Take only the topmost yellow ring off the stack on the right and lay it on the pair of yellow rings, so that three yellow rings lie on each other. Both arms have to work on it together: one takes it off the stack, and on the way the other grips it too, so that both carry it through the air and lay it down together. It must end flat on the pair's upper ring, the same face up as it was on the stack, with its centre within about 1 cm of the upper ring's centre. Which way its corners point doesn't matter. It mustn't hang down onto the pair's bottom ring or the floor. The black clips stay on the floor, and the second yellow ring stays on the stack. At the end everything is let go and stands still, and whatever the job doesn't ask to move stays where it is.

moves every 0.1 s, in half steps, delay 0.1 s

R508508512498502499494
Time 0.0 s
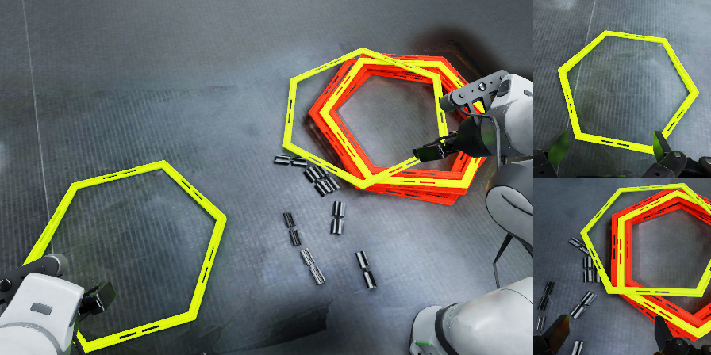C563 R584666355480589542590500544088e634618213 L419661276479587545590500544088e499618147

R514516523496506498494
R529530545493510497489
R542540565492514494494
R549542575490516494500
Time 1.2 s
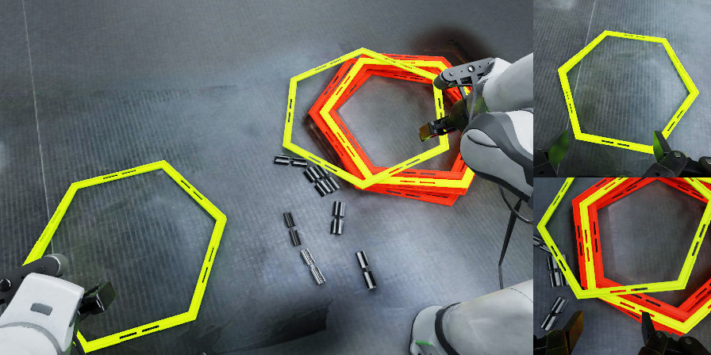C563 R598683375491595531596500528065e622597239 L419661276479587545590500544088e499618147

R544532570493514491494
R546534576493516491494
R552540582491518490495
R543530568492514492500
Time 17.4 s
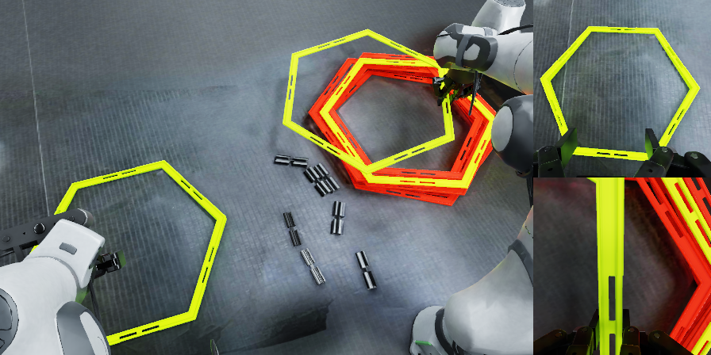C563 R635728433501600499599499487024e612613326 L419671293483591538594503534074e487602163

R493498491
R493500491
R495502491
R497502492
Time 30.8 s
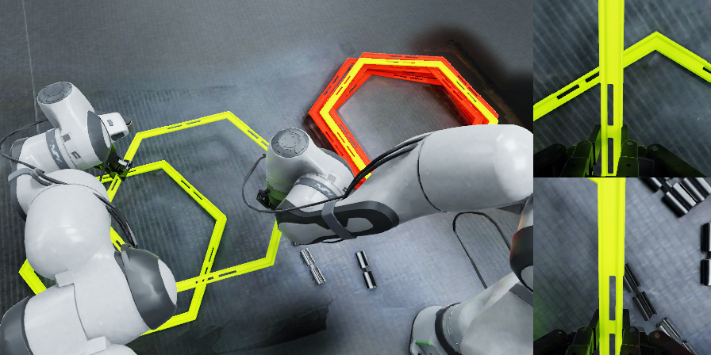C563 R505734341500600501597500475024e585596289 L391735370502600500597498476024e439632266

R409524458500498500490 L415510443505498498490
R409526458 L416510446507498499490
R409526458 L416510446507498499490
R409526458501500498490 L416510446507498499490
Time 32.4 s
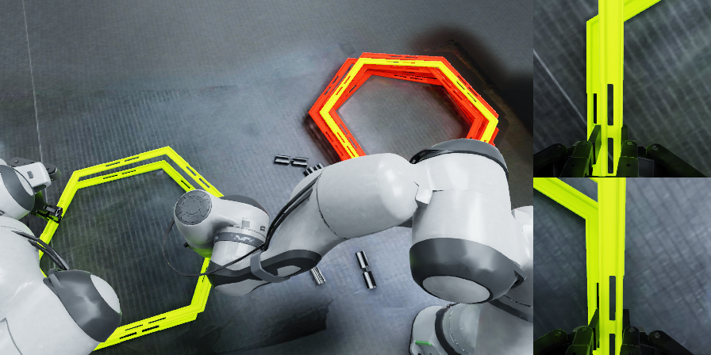C563 R464746317500600503597501477025e559612294 L349747344502600503597499477024e422636257

R468520498 L479512493
R472516499 L483510495
R474516500 L484508496
R474514500 L484508496
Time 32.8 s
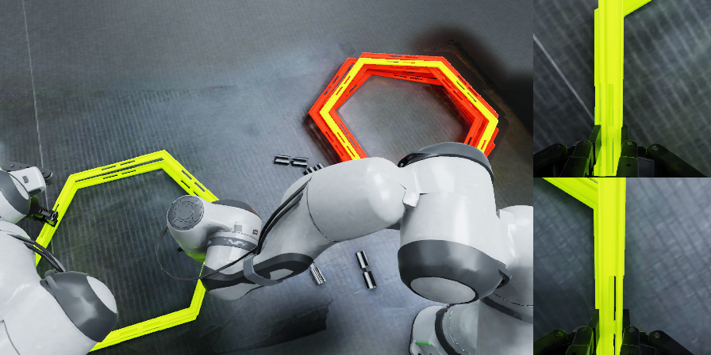C563 R460748315500600503597501477024e557614294 L346748342502600503597499477024e420638257

R476514501 L486508496
R480512502 L490506498
R485510505 L496504500
R488508508
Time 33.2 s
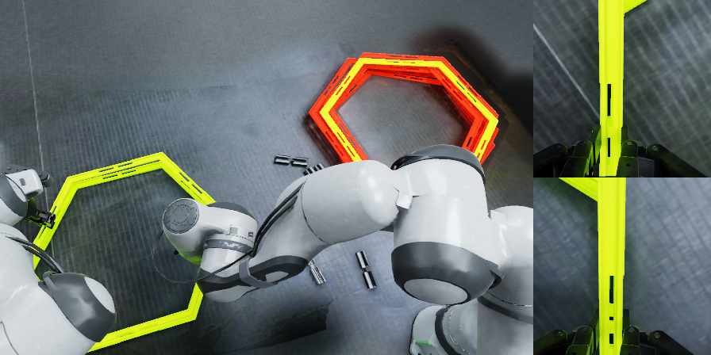C563 R459749314500600503597501477024e555615294 L344749341502600503597499477024e419639257

R490506509
R492506508
R492506508
R492506508
R491506507
R491506507
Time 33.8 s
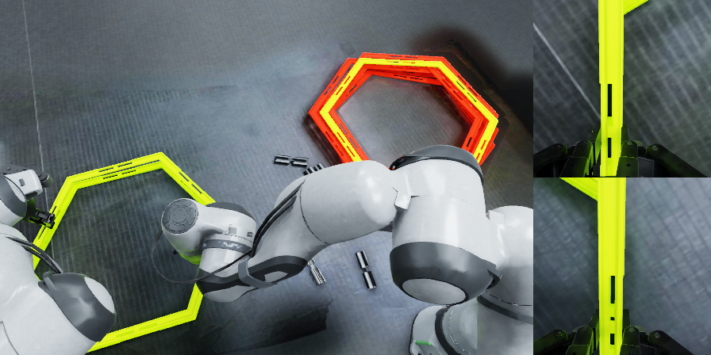C563 R458749315500600503597500477024e555616294 L344750342502600504597499477024e419640257

R491506505
R493506506 L504498502
R494506504 L504498500
R496506505 L504498500
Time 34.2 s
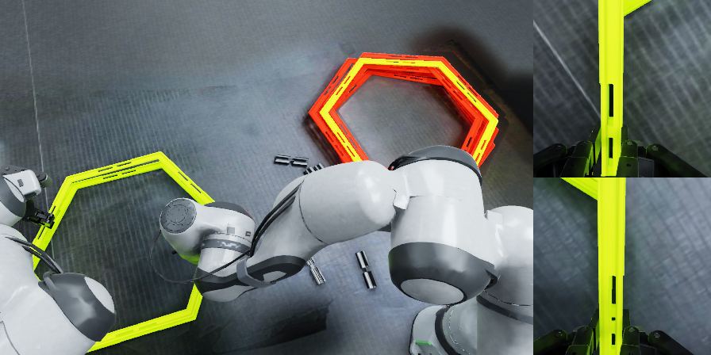C563 R458749315501600503597500477024e555616294 L343750342503600505597498477024e419640257

R496506505 L504498500
R496506505 L504498500
R496510505 L504504495
R495514507497500501490 L503510493
R495514507 L503510493
R493518506 L500512494
R491520507 L498514495
R491520507 L498512495
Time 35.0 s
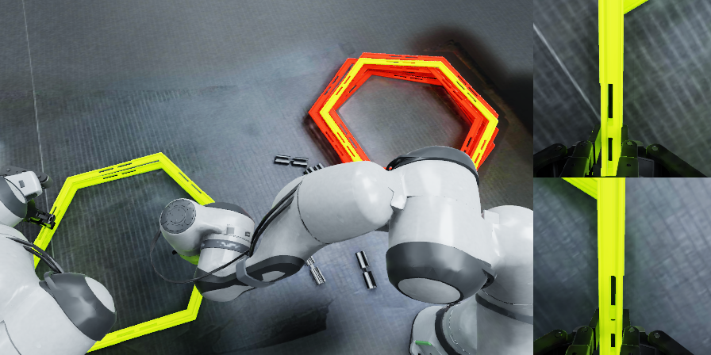C563 R458750315501600503597499477024e554617294 L343751342503600505597498477024e419641257

R490520509 L497512497
R490520509 L497512497
R490520509 L497512497
R490520509 L497512497
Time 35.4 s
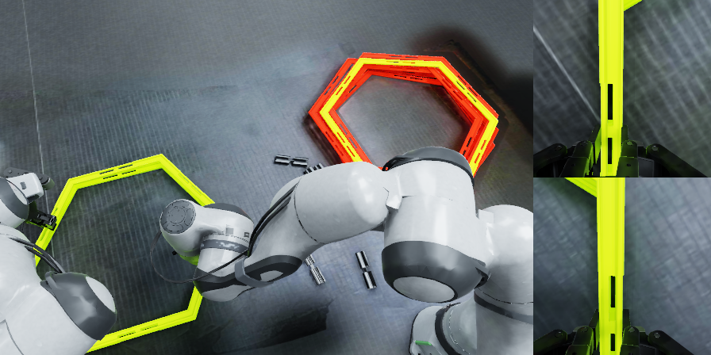C563 R458753315502600502597499477024e553618295 L343753342503600504597498477024e418642258

R489522506 L497516497
R489522506 L497518497
R489518506 L497518497
R489518506 L497518497
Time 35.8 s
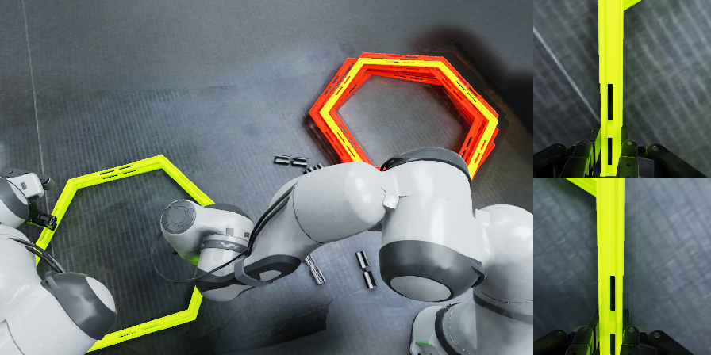C563 R458753315502600502597499477024e553619295 L343754342503600504597498477024e418642258

R489518506 L497518497
R489518506 L497518497
R489518506 L497516497
R489518506 L497516497
R489518506 L497514497
R489518506 L497514497
R489518506 L497514497
R489518506 L497512497
R489518506500500504520 L497512497499500502521
R489518506500500504520 L497512497499500502521
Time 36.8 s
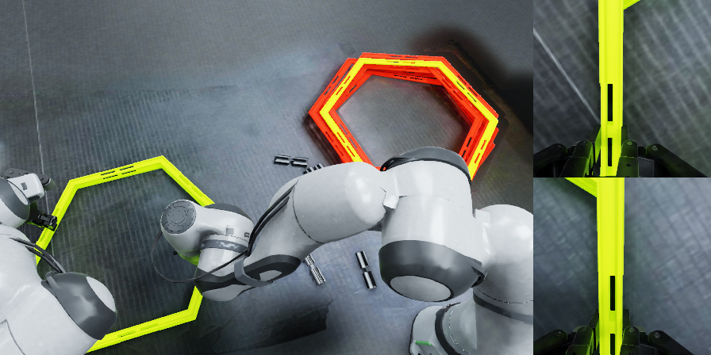C563 R458753315502600502597499477024e553619295 L343754342503600504597498477024e418643258

R489518506500500504520 L497512497499500502521
R496518505499500502512 L493512497500500504512
R501514503 L488504497
R504508502 L488494497
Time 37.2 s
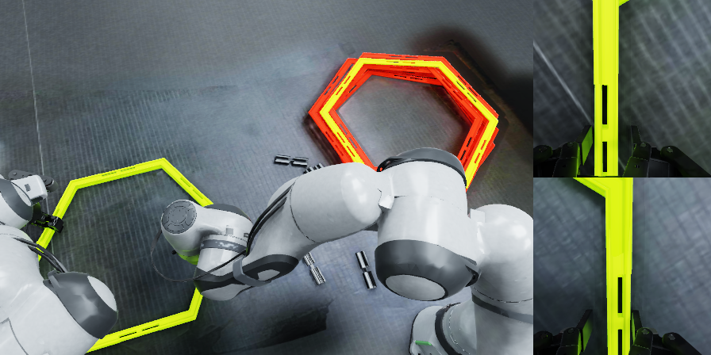C563 R456755316500600502597500476044e552620296 L345757342504600504597497477045e418644258

R504502500 L488488497
R506500500 L491486496
R506500500 L491488496
R506500500 L491488496
R506500500 L491488496
R507500499 L491488496
R507482499 L491468496
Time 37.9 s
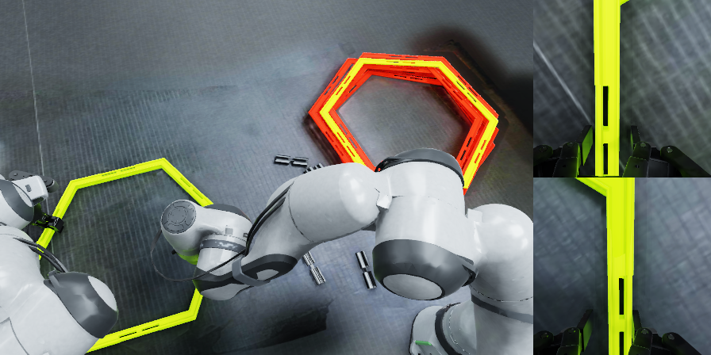C563 R456756316500600502597500476044e551620296 L344757342504600504597497477044e418644258

R506460500 L492448494
R506422500501498498508 L494410493499500502508
R509384499501498498508 L498380490497500501508
R515352495499498497509 L504354484496500500509
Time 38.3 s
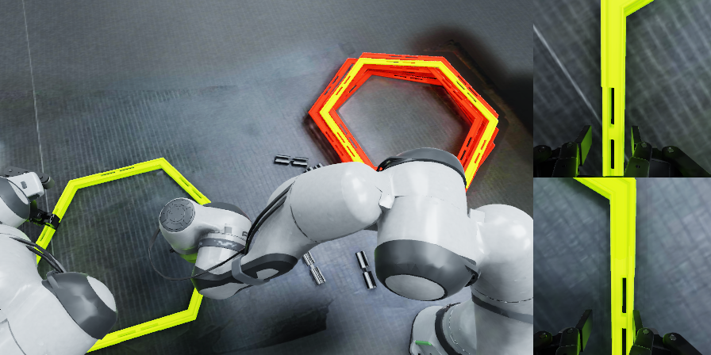C563 R455752317499600503597502476049e553619295 L343751343502600506597500477049e419641258

R522334490 L506340481
R527376483495498496500 L507380479494500500500
R531424483493498495500 L507428477494500500500
R531470483493496495500 L507472479492498499500
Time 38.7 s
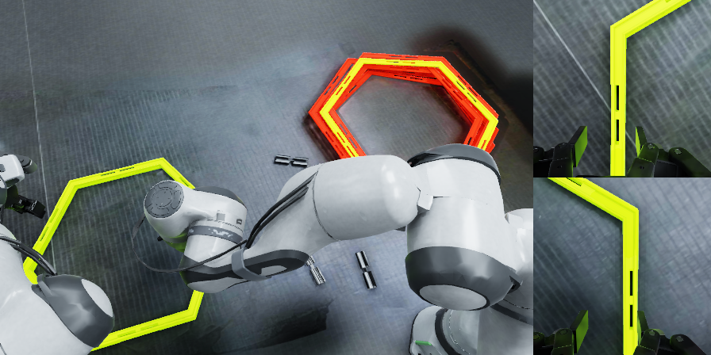C563 R453732318498600505597503475055e559612292 L342731344502600507597500477055e421633255

R531496483492496494500 L507498479492498499500
R528504484492496494500 L504502480492498499500
R528502484492496494500 L503500482494498500500
R526500485493498497500 L502498484494498500500
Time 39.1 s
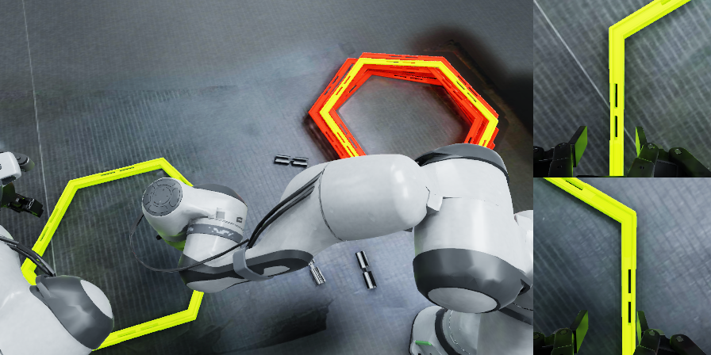C563 R454730318499600505597503476055e560610291 L343730343502600507597499477055e422632254

R526500485493498497500 L502498484494498500500
R524498484493498497500 L502498484494498500500
R523498486493498497500 L502498484494498500500
R523498486493498497500 L502498484494498500500
R523498486493498497500 L500498485
R523498486493498497500 L500496489
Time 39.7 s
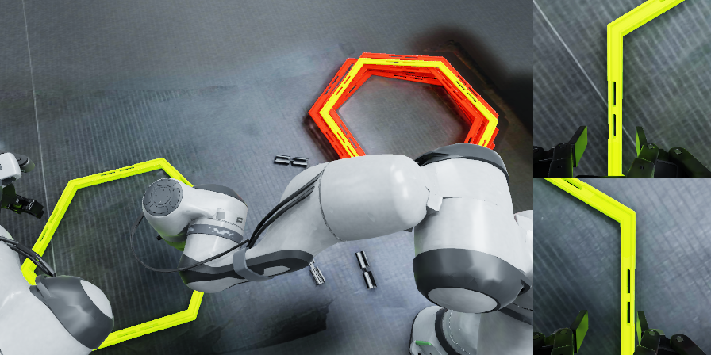C563 R454730318499600505597502476055e560610291 L343730342503600505597498476055e422632254

R523498486493498497500 L500496494
R522496488493498497500 L502494496
R518492492 L501494498
R513490495 L501494498
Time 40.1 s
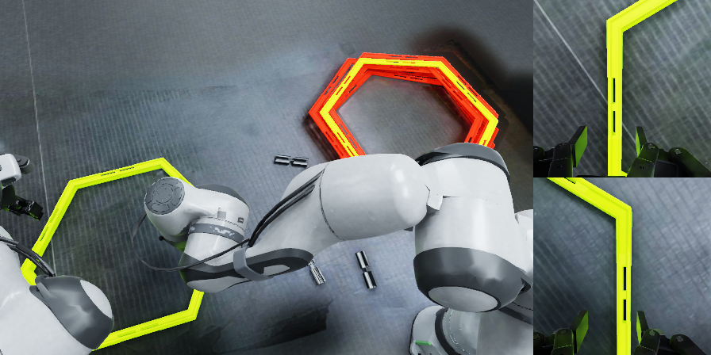C563 R456731317500600502597501476055e560610291 L343730341503600504597498477055e422632254

R510490496 L501494498
R509492495 L501494498
R509494495 L501494498
R508494497 L501494498
